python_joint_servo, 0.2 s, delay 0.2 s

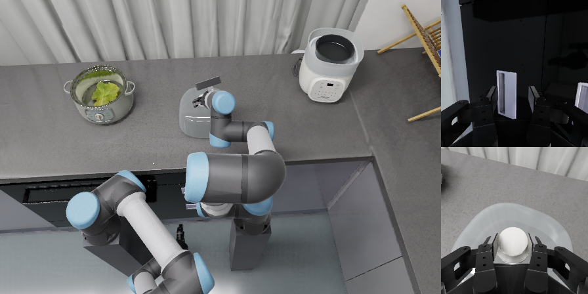R joints -186 -104 144 -172 -72 -19, 451 -137 867, 67 24 -71, 34 -94 0, 39. L joints -323 -6 126 -155 -59 110, 65 19 313, 87 -1 -49, 49 1 87, 42. Camera -409 -144 1917, 51 -4 -86, -7 -100 0
right.servo_j([-3.249, -1.812, 2.509, -3.001, -1.256, -0.333])
right.gripper.move(0.039)
left.servo_j([-5.645, -0.100, 2.192, -2.713, -1.026, 1.919])
left.gripper.move(0.042)

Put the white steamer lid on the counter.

right.servo_j([-3.234, -1.760, 2.543, -3.091, -1.267, -0.321])
right.gripper.move(0.002)
